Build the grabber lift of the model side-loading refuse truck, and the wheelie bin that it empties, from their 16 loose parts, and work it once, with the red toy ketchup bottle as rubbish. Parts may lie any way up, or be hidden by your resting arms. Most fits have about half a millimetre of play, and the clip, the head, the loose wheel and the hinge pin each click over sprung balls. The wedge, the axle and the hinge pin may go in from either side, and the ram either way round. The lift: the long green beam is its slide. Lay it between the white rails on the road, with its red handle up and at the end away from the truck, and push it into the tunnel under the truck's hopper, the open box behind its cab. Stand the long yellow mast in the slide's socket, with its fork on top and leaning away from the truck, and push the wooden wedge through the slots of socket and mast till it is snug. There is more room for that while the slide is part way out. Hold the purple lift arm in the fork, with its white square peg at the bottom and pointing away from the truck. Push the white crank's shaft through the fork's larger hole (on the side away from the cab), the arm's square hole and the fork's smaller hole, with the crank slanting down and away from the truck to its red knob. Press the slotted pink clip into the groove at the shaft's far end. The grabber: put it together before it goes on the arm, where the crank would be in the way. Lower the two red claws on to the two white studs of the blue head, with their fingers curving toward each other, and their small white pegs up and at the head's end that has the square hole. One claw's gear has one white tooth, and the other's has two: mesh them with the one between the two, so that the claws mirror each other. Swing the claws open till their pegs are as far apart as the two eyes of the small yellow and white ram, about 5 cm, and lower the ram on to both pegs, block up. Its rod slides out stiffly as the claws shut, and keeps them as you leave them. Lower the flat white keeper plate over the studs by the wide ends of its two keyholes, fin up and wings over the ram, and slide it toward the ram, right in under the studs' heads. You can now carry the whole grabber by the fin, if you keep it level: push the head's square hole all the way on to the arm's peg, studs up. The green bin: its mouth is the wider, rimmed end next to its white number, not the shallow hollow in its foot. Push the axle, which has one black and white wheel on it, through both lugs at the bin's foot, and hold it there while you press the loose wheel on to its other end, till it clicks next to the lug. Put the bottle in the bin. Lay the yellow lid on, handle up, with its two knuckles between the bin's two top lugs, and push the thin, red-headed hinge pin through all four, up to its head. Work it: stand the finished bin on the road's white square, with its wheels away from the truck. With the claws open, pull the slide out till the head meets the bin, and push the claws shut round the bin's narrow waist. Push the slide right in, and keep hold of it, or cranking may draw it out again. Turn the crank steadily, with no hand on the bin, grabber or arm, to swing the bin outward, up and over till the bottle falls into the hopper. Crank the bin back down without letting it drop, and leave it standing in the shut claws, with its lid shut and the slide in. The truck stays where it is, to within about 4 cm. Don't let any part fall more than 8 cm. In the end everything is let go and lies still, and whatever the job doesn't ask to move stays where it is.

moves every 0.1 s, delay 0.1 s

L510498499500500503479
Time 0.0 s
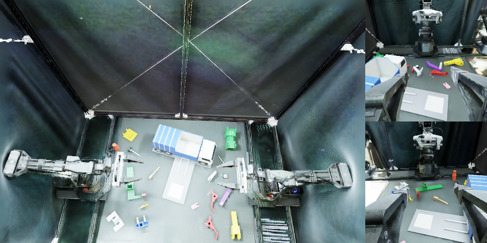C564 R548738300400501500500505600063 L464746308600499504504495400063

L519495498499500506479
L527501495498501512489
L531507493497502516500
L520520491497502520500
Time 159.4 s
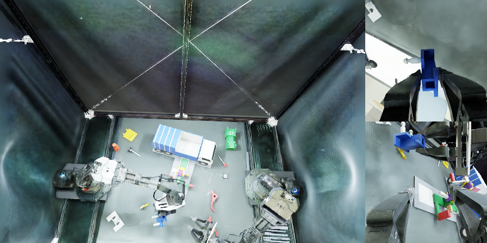C564 R518783254416522550521430568049 L487786260456581461581555522023

L518489505498479507490
L518489505498478507490
L518489505498478507490
L518489505498478507490
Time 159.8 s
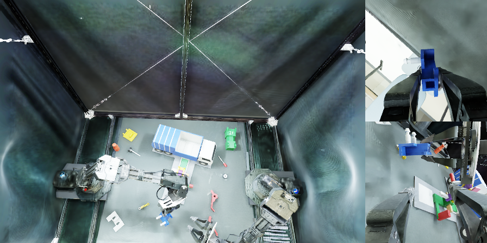C564 R518783254416522550521430568049 L493786262459576449564563544023

L519489505498478507490
L519489505498478507490
L519489505498478506490
L518489505498479506490
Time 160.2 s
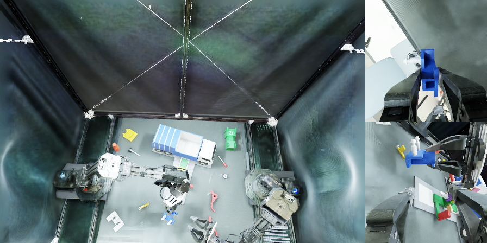C564 R518783254416522550521430568049 L498785264465573441546568557023

L514490504498486503490
L512491504498490502490
L511491503498493501490
L512490503498493501490
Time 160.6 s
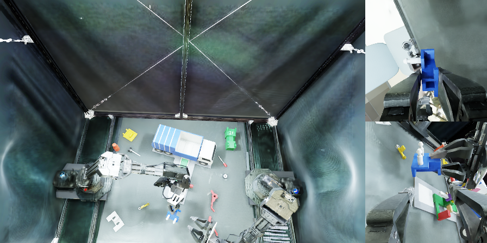C564 R518783254416522550521430568049 L501785265470571436534570562023

L513490503498493501490
L513489504498493500490
L513490504498493500490
L510490503498495500490
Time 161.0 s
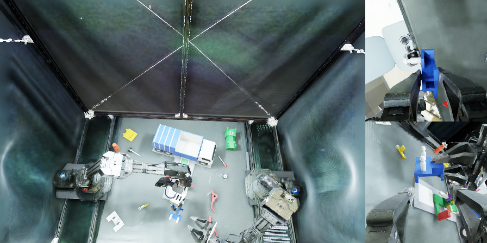C564 R518783254416522550521430568049 L504784266473570434528571565023

L507490502498497499490
L505490501
L504490501
L504490501
L504490501
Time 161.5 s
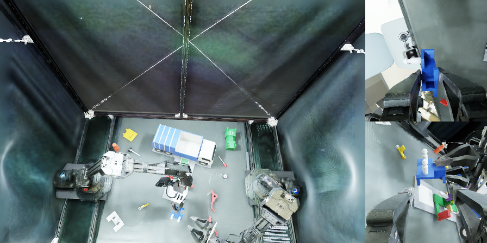C564 R518783254416522550521430568049 L505784267474570434526571565023

L503491501
L502493501
L501495500
L501496500
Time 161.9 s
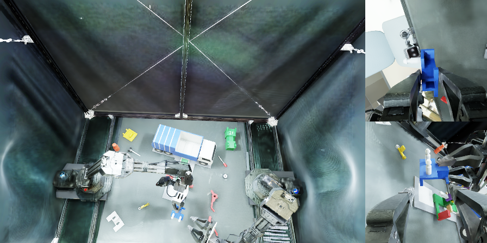C564 R518783254416522550521430568049 L506783267475569432526572564023

L501496500
L501497500
L500497500
hold
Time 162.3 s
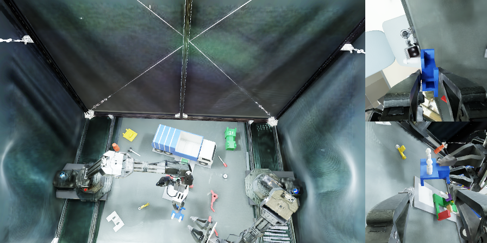C564 R518783254416522550521430568049 L506783267475569432526572564023

hold
hold
hold
hold
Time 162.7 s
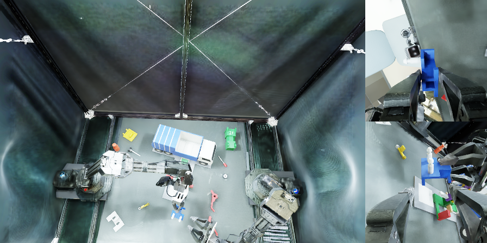C564 R518783254416522550521430568049 L506782267475569432527572564023

hold
R496500502
R493500504
R487501507
R484502508
R484503507
R489503503
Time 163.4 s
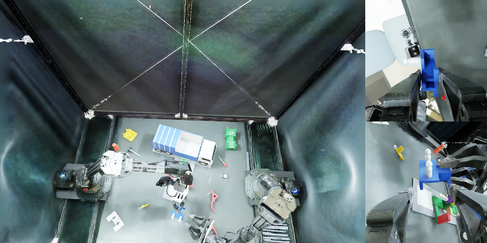C564 R514783257416522550522430568049 L506782267475569432527572564023

R491504500
R491505499
R490505501
R490505502
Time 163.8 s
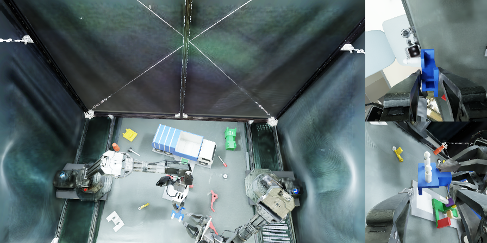C564 R512784259416522550522430568049 L506782267475569432527572564023

R490505502
R490505501
R492505500
R495504498
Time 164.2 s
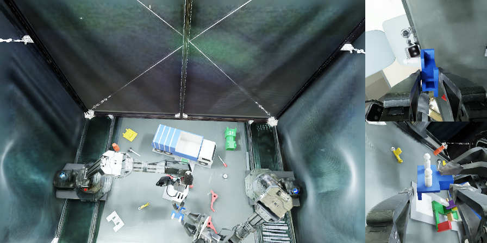C564 R510784260416522550522430568049 L506782267475569432527572564023

R497504497
R497503496
R497503496
R498504497
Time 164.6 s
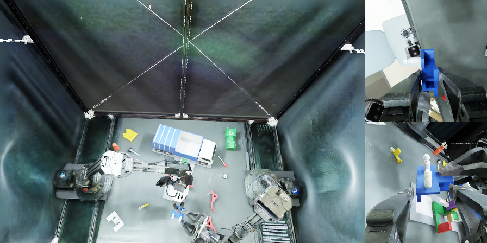C564 R509784260416522550522430568049 L506782267475569432527572564023

R499503498
R499501498
hold
hold
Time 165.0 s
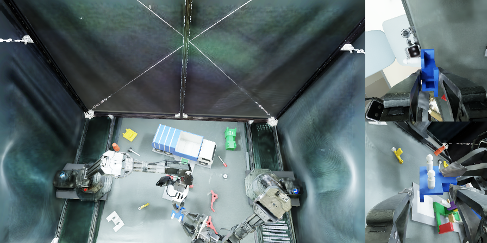C564 R509785260416523550521430568049 L506782267475569432527572564023

hold
hold
R500500500500501500460
R500500500500501500460
R501500500500501500465
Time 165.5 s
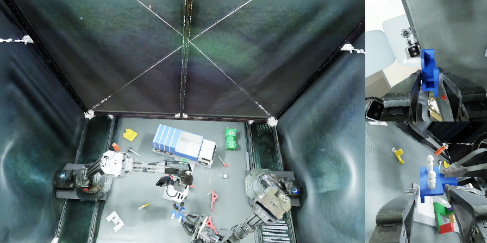C564 R508785260416523550522430568032 L506782267475569432527572564023

R501500500500500500469
R501500500500500500469
R501500500500500500469
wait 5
L500501500500500500522
L500501500500500500522
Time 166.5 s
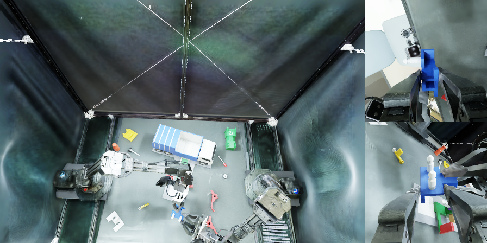C564 R509785259417523550522430568032 L506782267475569432527572564033

L500500500500500500518
hold
hold
hold
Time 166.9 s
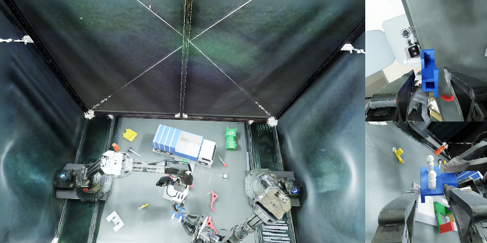C564 R509785259416523550522430568032 L506782267475569432527572564043

hold
L501494505
R499500500 L502488510
L506480517
L509474523
L498474523501505497500
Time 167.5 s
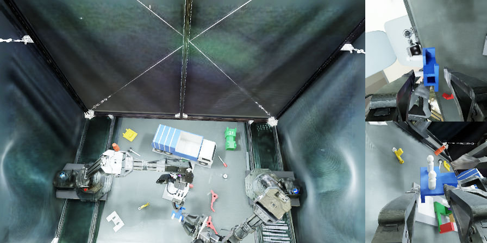C564 R509785259416523550522430568032 L507776272474569432527572564043

L485479520501512495500
L475486511501517492500
L469491505501519491500
R499494501497501499490 L465499500501519492500
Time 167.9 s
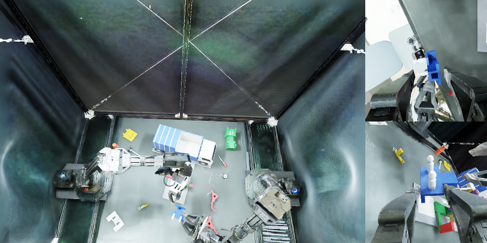C564 R509785259416523550522430568032 L500771276469572437543569558043

R500489502493501497490 L463502496501520493500
R500484503487501493490 L464505494501520493500
R499481504482501490490 L464506493502520493500
R498482504479500489490 L464507494502519492500
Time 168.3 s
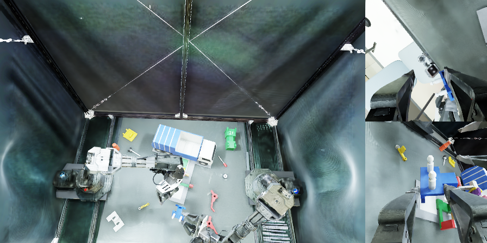C564 R509783260419536547516436575032 L486772275462575446562564545043

R497482504478499490490 L464508493502520492500
R497483505477498491490 L465509492502520493500
R496483506477498491490 L465510492501520493500
R497485509477497492490 L466510492501520493500
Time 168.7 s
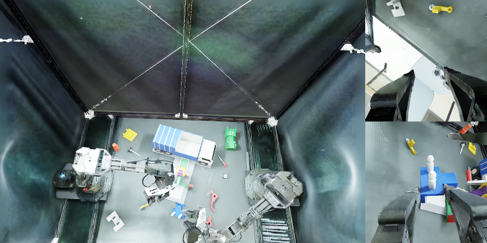C564 R509779262425557534507456589032 L473773272459580456578556529043

R496487510476497493490 L466510493502520493500
R496491513476497495490 L464512492502518493500
R497497516476497496490 L461513491502517494500
R497502516475497498490 L474510495501511497500
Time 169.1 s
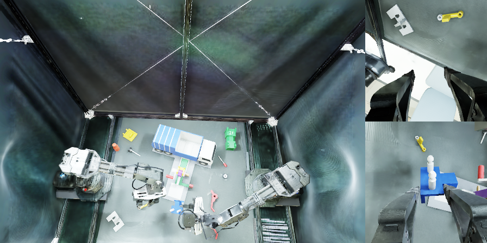C564 R507776269429570511501486599032 L459776268458585467588547509043

R497504516475497500490 L488507498501505500500
R497507516475498503490 L497506502
R496510516475500505490 L499506502
R496512516477502509490 L500505502
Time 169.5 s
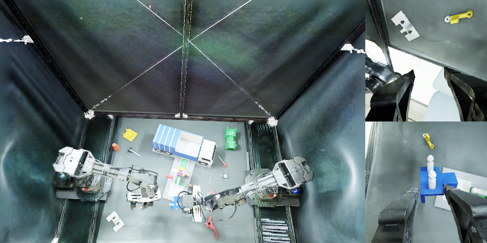C564 R507779275428569492499511599032 L457776268458585468588547508043

R496514516478504511490 L500505502
R497515509483503511490 L500504501
R497516509490506510490 L500504501
R497521511490510511490 L500504500
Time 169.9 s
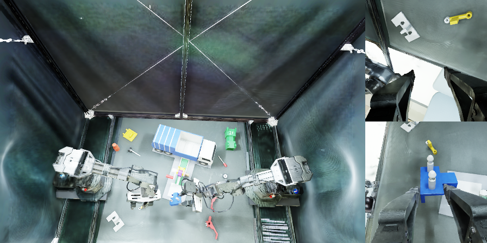C564 R506782279420557482498528596032 L457777268458585469588547507043

R497526515493515513490 L500503500
R497529516498516514490
R498530512505516513490
R498529509510516512490
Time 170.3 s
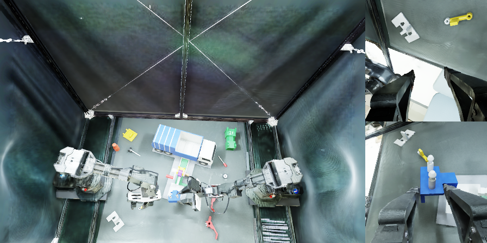C564 R505790284409542494509532594032 L457777268457585469588547507043

R500521506508511507490
R502519506511510506490
R502519507514511505490
R501514504511509505490
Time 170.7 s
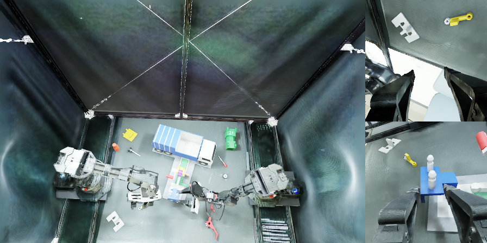C564 R505798286407534511519519596032 L457777268457585469588547507043

R500510501508506503490
R499509503507505502490
R499509503507504502490
R499508501506504502490
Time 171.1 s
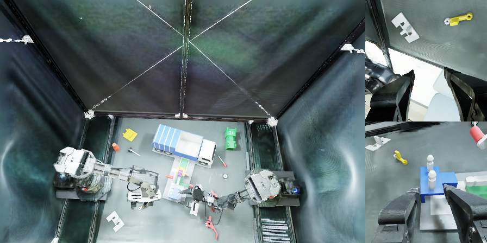C564 R505801286407530520524511596032 L457777268457585469588547507043

R499508501506504502490
R499508500506504501490
R499507501506503501490
R499504500504502501490
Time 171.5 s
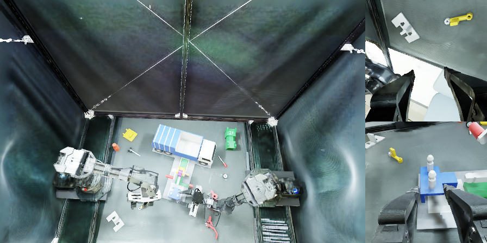C564 R505804286407529524527506596032 L457777268457585469588547507043

hold
hold
hold
hold
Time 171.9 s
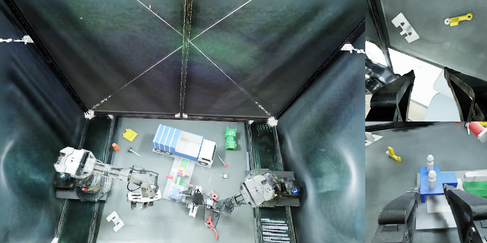C564 R505804286407528525528505596032 L457778268457585469588547507043

hold
hold
hold
hold
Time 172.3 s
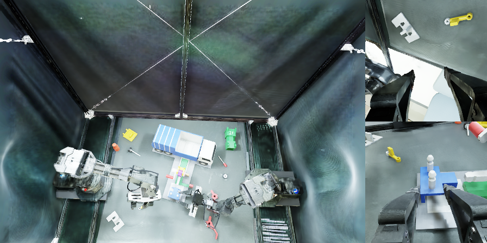C564 R505804286407527526528504596032 L457778268457585469588547507043

R499502500
R498502499
hold
hold
R500502499
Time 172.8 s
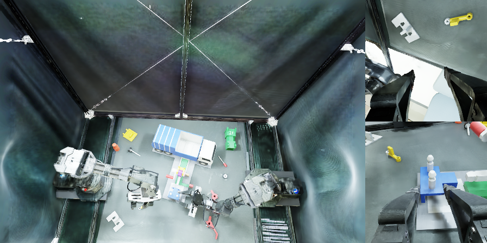C564 R504805286407527526528504596032 L457778268457585469588547507043

R500505500
R500507500
R500508500
R500507500
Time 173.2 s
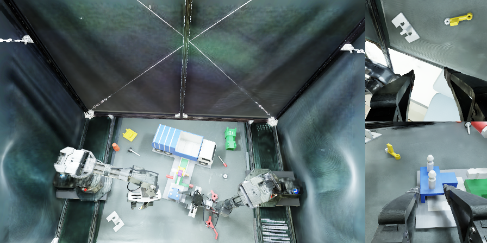C564 R504807286407528526528503596032 L457778268457585469588547507043

R500508500
R500507500
R500504500
hold
